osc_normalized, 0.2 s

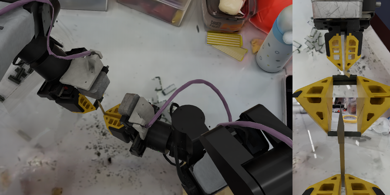R 287 29 83, 43 88 -19, 90 -43 4, 4. L 302 59 140, -32 -62 -72, -89 45 1, 27. Camera -2 0 866, 39 -5 -92, -3 -100 4

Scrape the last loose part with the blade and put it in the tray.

[0.003, 0.000, 0.005, 0.087, 0.165, -0.035, 1.00, 0.000, 0.001, 0.001, 0.000, 0.000, 0.000, 1.00]
